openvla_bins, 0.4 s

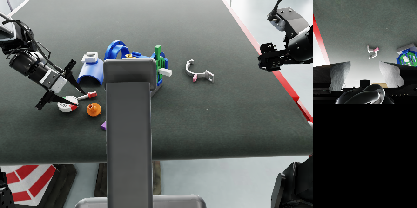R 277 -97 565, -17 17 97, -95 21 -21, 59. L -224 -13 690, 77 56 29, 53 -83 19, 33. Camera 507, -1 -75 -66

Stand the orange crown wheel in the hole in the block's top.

128 128 128 128 128 128 180 137 134 131 128 128 128 101
